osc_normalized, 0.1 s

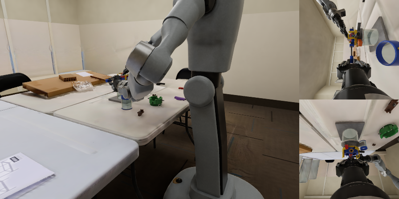R 520 2 172, 5 88 -47, -100 6 1, 4. L 520 136 152, 91 -42 0, 0 -2 -100, 18. Camera -246 975 371, 49 -82 -29, -86 -51 0

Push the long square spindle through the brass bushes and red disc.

[0.000, 0.000, 0.000, 0.000, 0.000, 0.000, 0.95, 0.001, -0.013, 0.000, 0.000, 0.000, 0.000, 1.00]
